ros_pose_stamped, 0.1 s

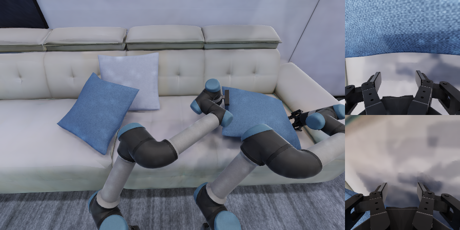R 537 -767 63, 53 25 -81, -84 31 -45, 51. L 639 -326 110, 35 -33 -87, -90 14 -42, 60. Camera -200 0 850, 73 -2 -69, -3 -100 0
right_pose: {position: {x: 0.5370, y: -0.7674, z: 0.0629}, orientation: {x: -0.582, y: 0.753, z: -0.065, w: 0.300}}
right_gripper: {position: 0.0509}
left_pose: {position: {x: 0.6386, y: -0.3265, z: 0.1097}, orientation: {x: -0.605, y: 0.755, z: -0.248, w: 0.036}}
left_gripper: {position: 0.0598}

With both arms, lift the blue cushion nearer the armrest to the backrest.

right_pose: {position: {x: 0.5699, y: -0.7539, z: 0.1004}, orientation: {x: -0.594, y: 0.742, z: -0.061, w: 0.305}}
right_gripper: {position: 0.0507}
left_pose: {position: {x: 0.6493, y: -0.3240, z: 0.1433}, orientation: {x: -0.611, y: 0.750, z: -0.252, w: 0.036}}
